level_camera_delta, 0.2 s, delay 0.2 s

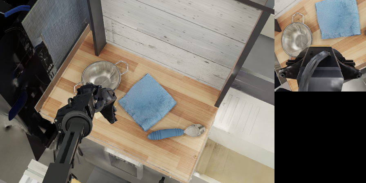R -70 776 312, 15 91 38, 57 23 -79, 35. Camera 853, 0 92 40, 100 0 0

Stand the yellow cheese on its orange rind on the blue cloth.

R536498509490525545489
